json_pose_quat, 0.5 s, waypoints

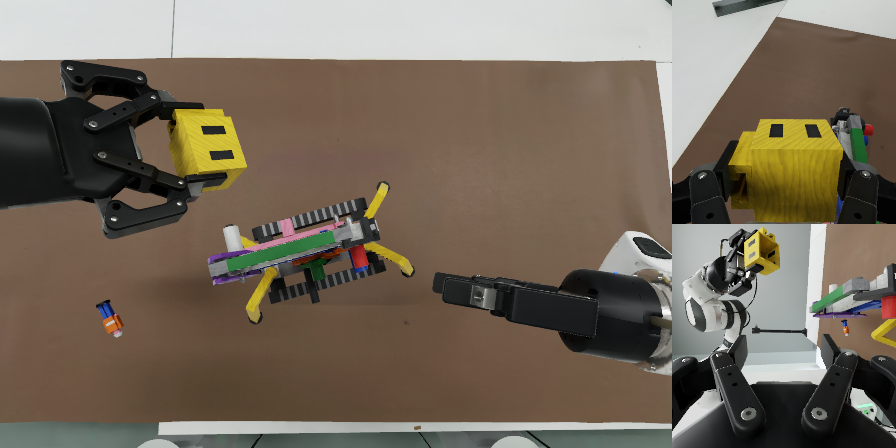R 440 -104 413, 17 97 -16, 3 -17 -99, 72. L 576 122 430, 26 -74 -62, -94 -33 0, 68. Camera 462 0 748, 11 0 -99, 0 -100 0
{"right": {"position": [0.440, -0.104, 0.413], "rotation": [0.644, -0.760, 0.044, -0.072], "gripper": 0.072}, "left": {"position": [0.576, 0.122, 0.430], "rotation": [0.251, 0.734, -0.521, 0.358], "gripper": 0.068}}

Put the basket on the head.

{"right": {"position": [0.450, -0.020, 0.430], "rotation": [0.705, -0.703, 0.067, -0.067], "gripper": 0.071}, "left": {"position": [0.517, 0.088, 0.451], "rotation": [0.316, 0.662, -0.502, 0.457], "gripper": 0.028}}
